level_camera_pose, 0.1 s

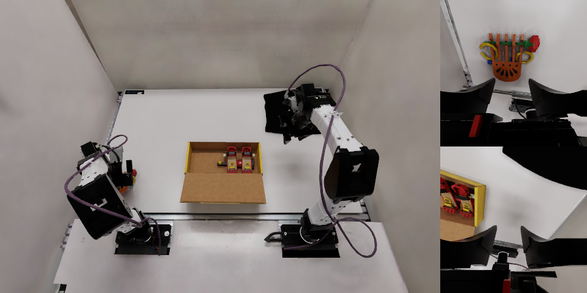R 270 781 541, -10 94 33, 97 1 26, 55. L -431 897 392, -10 96 26, 99 6 15, 85. Camera 946, -2 84 54, 100 2 0
R567695385490594533597501526055 L392724348490596526599506515085

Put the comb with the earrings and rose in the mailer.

R567695385490594533597501526054 L391724350491597524599505516086
